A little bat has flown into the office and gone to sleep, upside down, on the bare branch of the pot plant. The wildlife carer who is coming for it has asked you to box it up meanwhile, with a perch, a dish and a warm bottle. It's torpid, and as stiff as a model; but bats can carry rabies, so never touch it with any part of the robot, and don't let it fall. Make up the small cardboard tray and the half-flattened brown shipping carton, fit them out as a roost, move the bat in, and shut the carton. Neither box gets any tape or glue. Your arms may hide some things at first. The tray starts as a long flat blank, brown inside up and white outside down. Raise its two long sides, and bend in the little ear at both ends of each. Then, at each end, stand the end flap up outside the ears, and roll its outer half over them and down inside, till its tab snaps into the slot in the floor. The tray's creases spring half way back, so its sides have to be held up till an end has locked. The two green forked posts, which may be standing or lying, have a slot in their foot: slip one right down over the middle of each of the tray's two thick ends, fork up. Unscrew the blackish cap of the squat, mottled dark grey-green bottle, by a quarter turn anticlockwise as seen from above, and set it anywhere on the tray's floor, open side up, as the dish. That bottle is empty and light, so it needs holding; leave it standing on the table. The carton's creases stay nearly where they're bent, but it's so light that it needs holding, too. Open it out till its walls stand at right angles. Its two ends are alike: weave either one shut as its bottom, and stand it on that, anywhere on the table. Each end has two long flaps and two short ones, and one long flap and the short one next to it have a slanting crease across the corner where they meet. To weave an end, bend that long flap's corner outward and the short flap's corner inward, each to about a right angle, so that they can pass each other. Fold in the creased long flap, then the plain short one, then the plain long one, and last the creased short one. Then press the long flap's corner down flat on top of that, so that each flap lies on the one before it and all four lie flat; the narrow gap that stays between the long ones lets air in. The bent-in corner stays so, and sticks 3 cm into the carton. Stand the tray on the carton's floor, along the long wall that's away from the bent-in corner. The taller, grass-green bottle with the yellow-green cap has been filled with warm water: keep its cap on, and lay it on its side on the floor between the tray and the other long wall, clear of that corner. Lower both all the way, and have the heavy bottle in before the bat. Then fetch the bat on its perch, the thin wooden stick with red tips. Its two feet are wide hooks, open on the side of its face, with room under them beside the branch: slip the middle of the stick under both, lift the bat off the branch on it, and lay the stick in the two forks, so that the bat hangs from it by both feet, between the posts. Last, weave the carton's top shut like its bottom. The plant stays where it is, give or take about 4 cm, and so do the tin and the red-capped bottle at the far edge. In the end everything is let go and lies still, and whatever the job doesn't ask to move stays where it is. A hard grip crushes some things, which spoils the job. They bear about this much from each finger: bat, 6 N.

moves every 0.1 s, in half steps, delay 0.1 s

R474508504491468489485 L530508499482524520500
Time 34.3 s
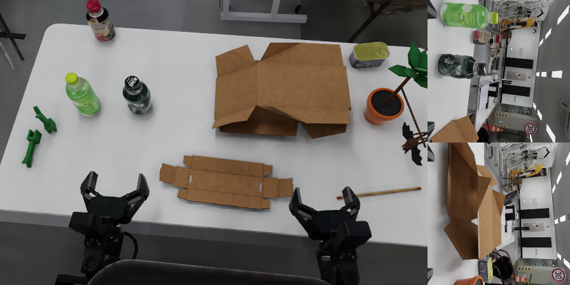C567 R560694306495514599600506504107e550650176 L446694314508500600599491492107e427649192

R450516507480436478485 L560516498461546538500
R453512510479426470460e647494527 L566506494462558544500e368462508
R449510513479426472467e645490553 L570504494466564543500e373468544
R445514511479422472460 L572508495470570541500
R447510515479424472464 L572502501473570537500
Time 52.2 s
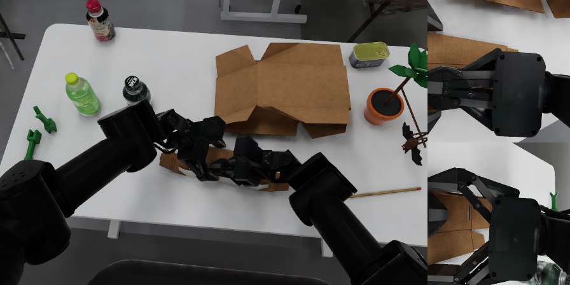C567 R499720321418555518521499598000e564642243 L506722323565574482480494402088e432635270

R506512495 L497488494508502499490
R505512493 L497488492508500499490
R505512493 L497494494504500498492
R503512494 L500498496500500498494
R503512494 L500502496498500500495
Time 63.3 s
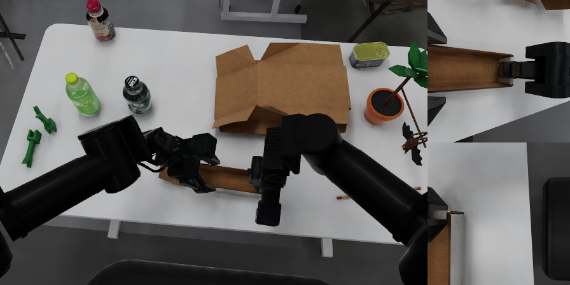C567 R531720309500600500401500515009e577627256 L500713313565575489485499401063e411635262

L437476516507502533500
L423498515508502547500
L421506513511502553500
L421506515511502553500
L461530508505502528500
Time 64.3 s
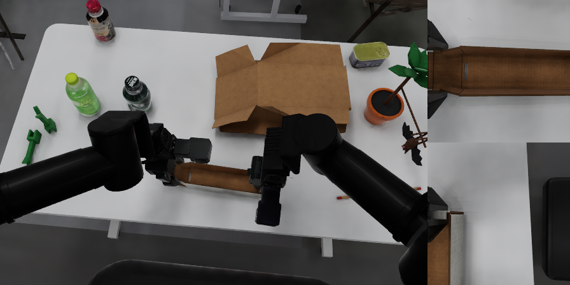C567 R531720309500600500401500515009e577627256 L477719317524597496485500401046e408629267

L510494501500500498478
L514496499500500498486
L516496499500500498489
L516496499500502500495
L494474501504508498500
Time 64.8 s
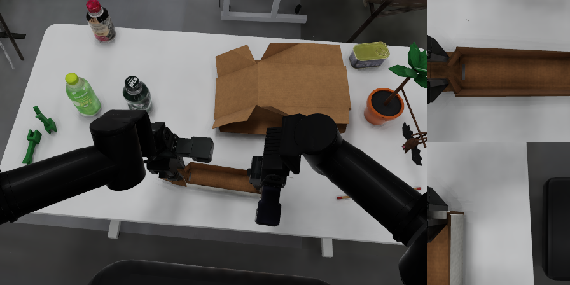C567 R531720309500600500401500515009e577627256 L478718317524597496485499401019e407628267

L474452504508516495500
L459458510519542486500
L461472512530564479500
L452492506532568481492
L454498506531568483492
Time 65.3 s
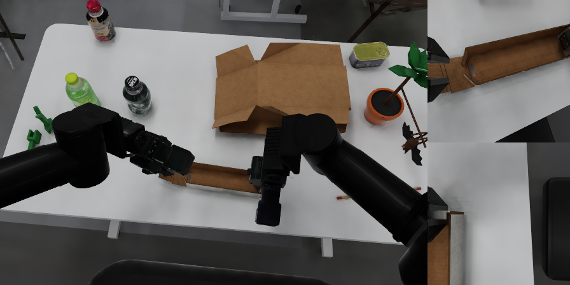C567 R531720309500600500401500515009e577627256 L473710318535594501452519414017e397621265

L456500506530568481493
L461500510532570481500e503490512
L461500512532570481500
L469496513530568479500
L471502515532568479492
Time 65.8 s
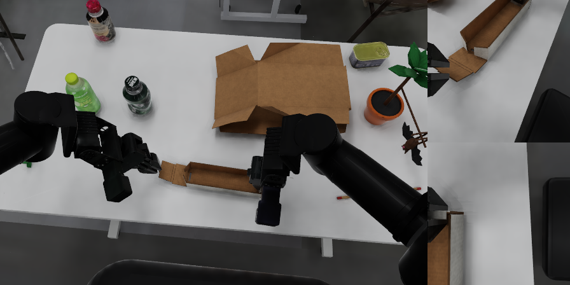C567 R531720309500600500401500515009e577627256 L464711318553585498419550471008e395617267

L479510514530564481493
L489506507517542490500
L502530504505518489500
L512560501500506482500
L525550492499502490500
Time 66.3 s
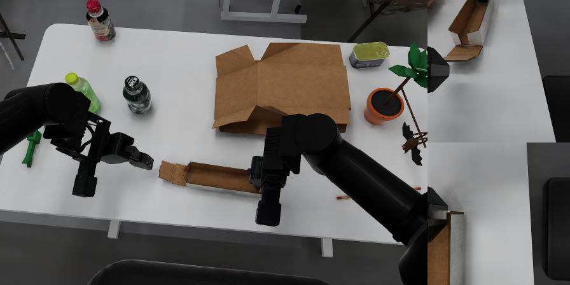C567 R531720309500600500401500515009e577627256 L460715320564576491425565511000e404616275

L539520486
L546488494500500500514
L547476492500502498508
L545474492500502502517
L541480492501500508512
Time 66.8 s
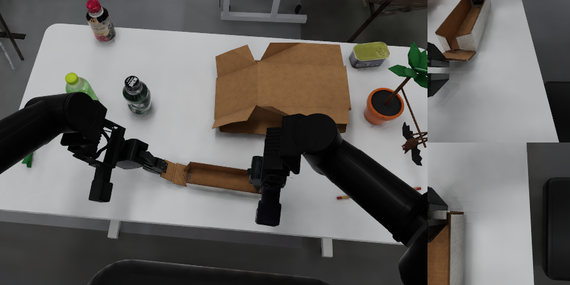C567 R531720309500600500401500515009e577627256 L469717318565576491425566511010e409619275

L547484492500500502521
L549492491500502498515
L549498491500502498511
L553498491
L547500490
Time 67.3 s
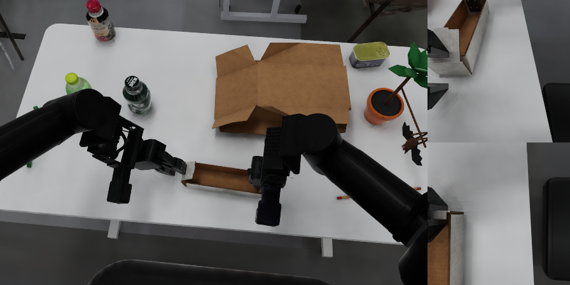C567 R531720309500600500401500515009e577627256 L479716317563577491424563512033e410620275

L543498490
L528500493501500514500
L516502497503500530500
L514500497505502534500
L514500499507502533500e518512500
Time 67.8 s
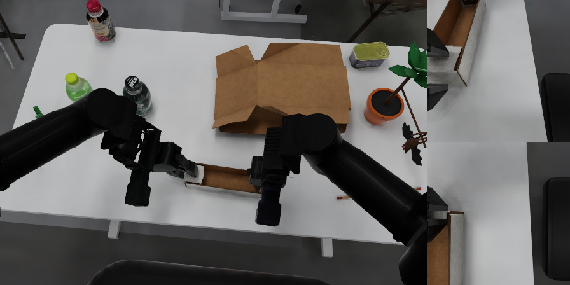C567 R531720309500600500401500515009e577627256 L485717316550586492415551512034e413622276

L514502499507502533500e526514500
L516504495505502532500
L514508495503502534500
L512508497505502536500
L508508499505502530491
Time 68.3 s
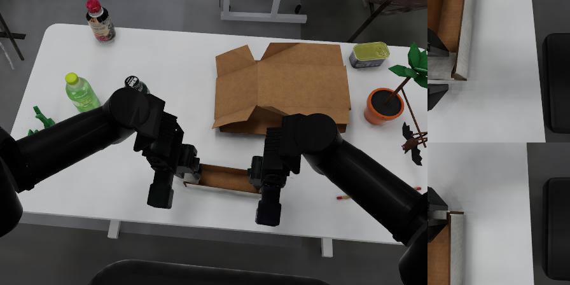C567 R531720309500600500401500515009e577627256 L485719316518598497403519514034e419624277

L504508498504502522491
L496506500504500518483
L492504501501500516487
L492502501501500508487
L494498503500500502493
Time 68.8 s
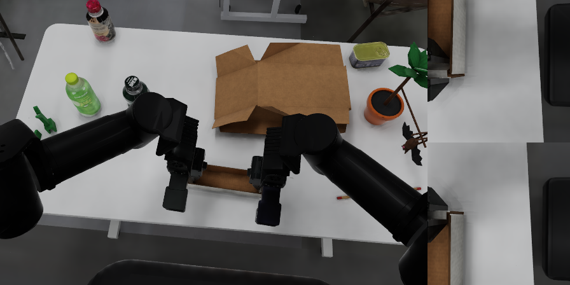C567 R531720309500600500401500515009e577627256 L484721316500600500401500515015e426625278

L496498502500500500493
L500498500500502500495
hold
hold
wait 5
R500498498500500500516
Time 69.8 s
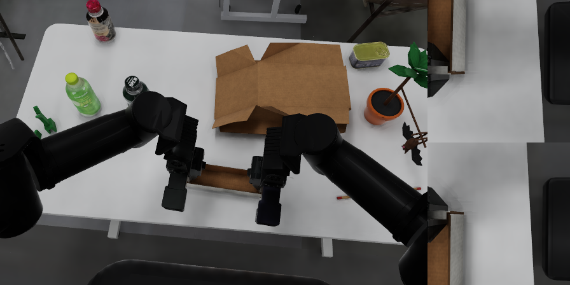C567 R531720309500600500401500515009e578626256 L484720316500600500401500515009e426625278

R500496498500500500516
R502450502500502502514
R509404507502504504505
R537408533521526530506
R565434548535548553505
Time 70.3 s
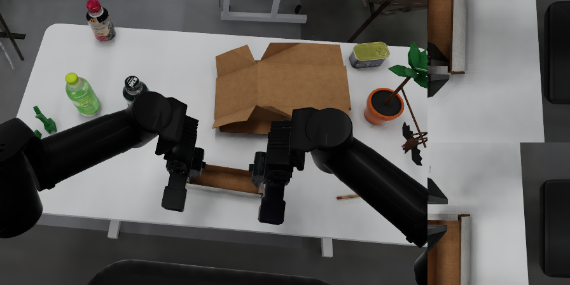C567 R531709310495600503402494519026e585625252 L484720316500600500401500515009e425624278

R603464545535558557508 L480486502
R598472543536558559506 L458470502
R602476543536558559508 L408478506
R602478541536558559505 L374492510
R602480541533556557507 L352500508
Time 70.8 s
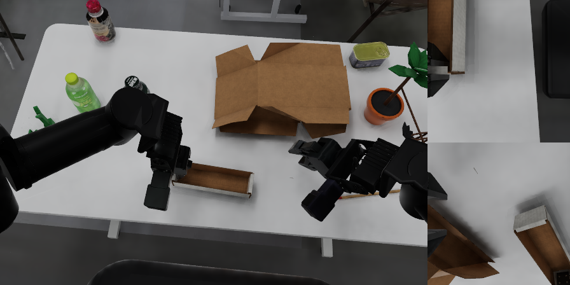C567 R552699324456576548441435548037e608624228 L472717316500600500401501516009e416622276

R604484541533556557505 L354500505
R598484539531554553500e484534459 L356498505
R588488536527548550500e472542474 L356498505
R540492522515526531500 L358496507
R511502507503508508500 L356498505
